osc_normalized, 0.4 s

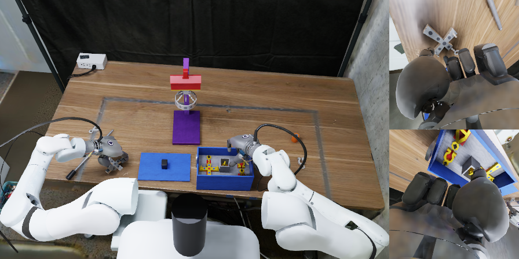R 372 -103 153, -1 35 -94, -100 -6 -1, 52, tips 6 -129 241, 10 -196 245, 17 -136 140, 37 -141 133, 51 -143 120. L 366 363 30, 0 0 -100, 83 -56 0, 31, tips -37 143 237, -36 182 239, -8 145 143, 13 145 141, 30 153 122. Camera -339 -14 1292, 59 5 -81, 9 -100 1

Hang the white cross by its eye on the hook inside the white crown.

[0.000, -0.018, 0.037, 0.000, 0.000, 0.000, -0.13, 0.000, 0.000, 0.000, 0.000, 0.000, 0.000, 0.000, 0.000, 0.000, 0.000, 0.000, 0.000, 0.000, 0.000, 0.000, 0.000, 0.001, -0.008, 0.000, -0.001, 0.022, 0.38, 0.000, 0.000, 0.000, 0.000, 0.000, 0.000, 0.000, 0.000, 0.000, 0.000, 0.000, 0.000, 0.000, 0.000, 0.000]
